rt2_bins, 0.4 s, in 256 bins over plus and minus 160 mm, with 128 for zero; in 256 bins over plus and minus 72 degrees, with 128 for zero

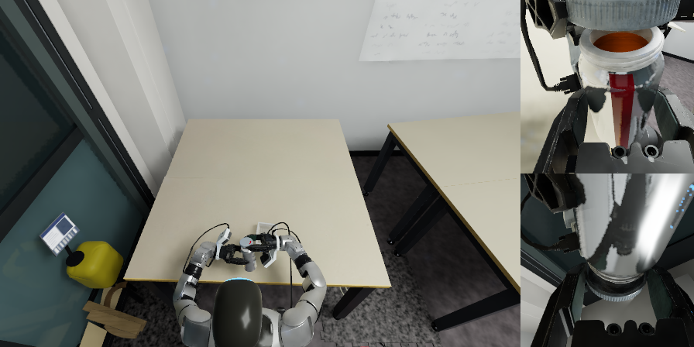R 297 15 208, -14 95 27, -89 -24 38, 50. L 268 15 147, -17 -99 -2, -91 14 39, 52. Camera -123 -60 1066, 67 3 -74, 1 -100 -2

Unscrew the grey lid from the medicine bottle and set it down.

0 128 128 128 128 128 128 228 128 128 128 128 128 128 220
